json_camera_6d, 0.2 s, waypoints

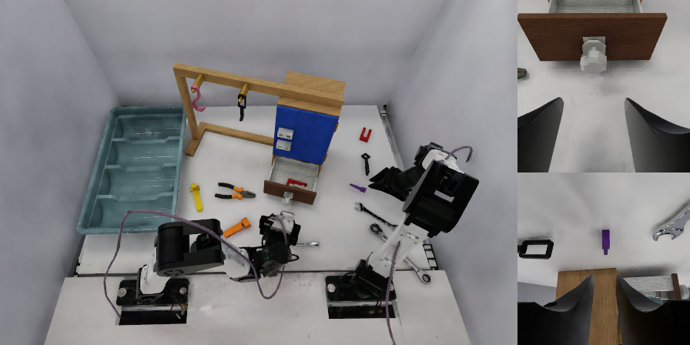R 397 39 1016, -35 34 88, -47 75 -47, 24. L 75 148 938, 27 -73 62, 96 24 -14, 66. Camera 942, 1 -53 -85
{"right": {"position": [0.397, 0.039, 1.016], "rotation": [0.812, 0.575, 0.102, -0.469, 0.746, -0.472], "gripper": 0.024}, "left": {"position": [0.075, 0.148, 0.938], "rotation": [0.047, -0.634, -0.772, 0.960, 0.241, -0.140], "gripper": 0.066}}

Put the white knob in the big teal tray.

{"right": {"position": [0.397, 0.039, 1.016], "rotation": [0.811, 0.575, 0.103, -0.469, 0.746, -0.473], "gripper": 0.024}, "left": {"position": [0.077, 0.140, 0.945], "rotation": [0.032, -0.632, -0.775, 0.957, 0.242, -0.157], "gripper": 0.067}}
